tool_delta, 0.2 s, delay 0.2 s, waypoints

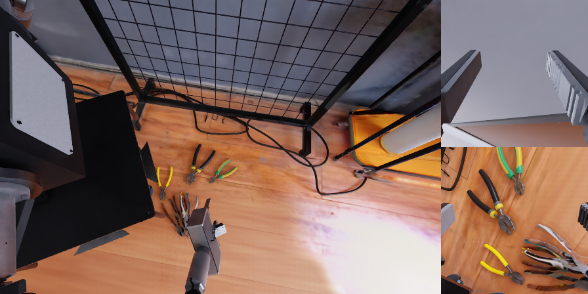R -11 731 53, 11 78 62, 28 57 -77, 82. L -720 241 719, 0 -52 85, -63 66 40, 44. Camera 991, 2 93 37, 100 -3 0

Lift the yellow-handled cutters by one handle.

R469476559500475491453 L454523425487457520498
